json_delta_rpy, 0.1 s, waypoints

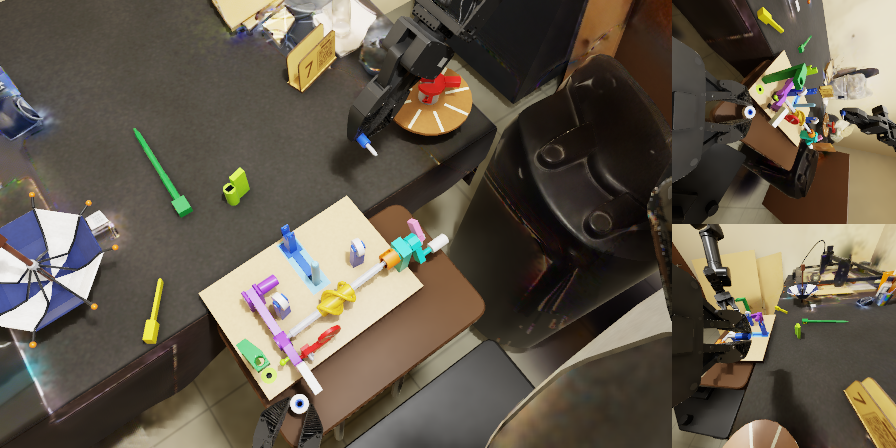R 471 -93 154, -6 70 -71, 1 -71 -71, 13. L 233 174 22, 55 -66 -51, -77 -63 -1, 24. Camera 134 182 787, 35 -24 -91, -58 -82 0

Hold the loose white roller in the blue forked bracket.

{"right": {"position": {"x": -0.8, "y": -0.3, "z": 0.4}, "rotation": {"roll": 0.3, "pitch": -0.5, "yaw": -0.1}, "grip": 0.00}, "left": {"position": {"x": 0.2, "y": -1.1, "z": 16.0}, "rotation": {"roll": -0.2, "pitch": -0.3, "yaw": 0.4}, "grip": 0.00}}
